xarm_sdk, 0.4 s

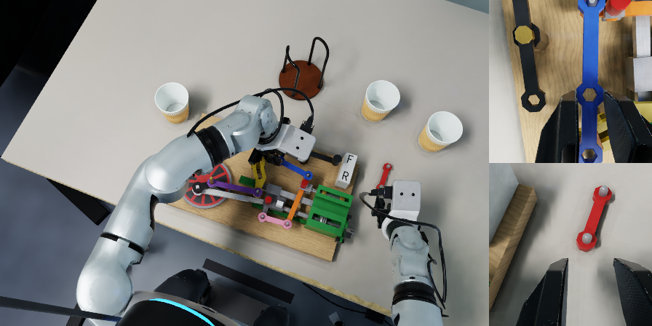R 399 -210 49, 69 28 -67, 38 -92 1, 28. L 366 18 95, 1 -34 -94, -100 -1 0, 17. Camera 61 -52 944, 30 14 -94, 43 -90 0
right.set_servo_cartesian([398.9, -210.5, 48.8, 179.4, -47.9, 22.8])
right.set_gripper_position(293)
left.set_servo_cartesian([366.2, 18.1, 95.4, -179.7, -20.2, -89.6])
left.set_gripper_position(180)

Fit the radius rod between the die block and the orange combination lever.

right.set_servo_cartesian([398.9, -210.6, 48.7, 179.3, -47.9, 23.0])
right.set_gripper_position(291)
left.set_servo_cartesian([365.2, 25.6, 95.4, -179.7, -20.2, -90.1])
left.set_gripper_position(0)
